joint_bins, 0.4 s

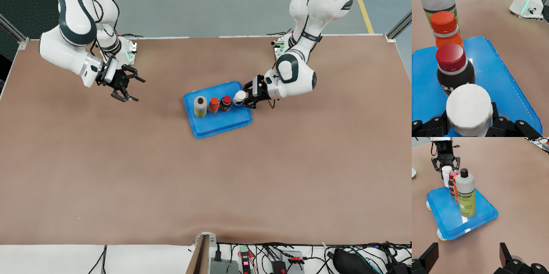R joints -1 -25 17 -153 69 125 -100, 386 -262 279, 9 73 -68, 95 -26 -15, 84. L joints -3 5 -27 -147 -80 135 128, 331 178 123, -18 -74 -65, -98 6 19, 52. Camera 864 33 1038, -33 -2 -94, 0 100 -2

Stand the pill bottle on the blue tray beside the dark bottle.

128 128 128 128 128 128 128 237 129 129 127 128 127 128 129 31
